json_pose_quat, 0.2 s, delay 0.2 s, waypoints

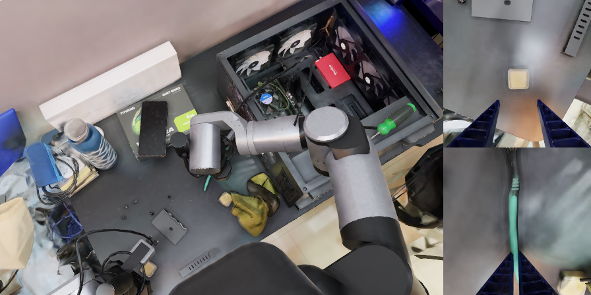R 385 -146 14, 6 -10 -99, -88 -48 0, 8. L 235 150 63, 11 -23 -97, -91 -42 0, 49. Camera 140 -31 1095, 26 -15 -95, -51 -86 0
{"right": {"position": [0.385, -0.146, 0.014], "rotation": [0.027, 0.860, -0.507, 0.049], "gripper": 0.008}, "left": {"position": [0.235, 0.150, 0.063], "rotation": [0.070, 0.835, -0.534, 0.108], "gripper": 0.049}}

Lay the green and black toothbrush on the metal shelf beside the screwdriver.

{"right": {"position": [0.385, -0.146, 0.024], "rotation": [0.029, 0.856, -0.514, 0.048], "gripper": 0.000}, "left": {"position": [0.235, 0.150, 0.064], "rotation": [0.069, 0.837, -0.533, 0.106], "gripper": 0.050}}
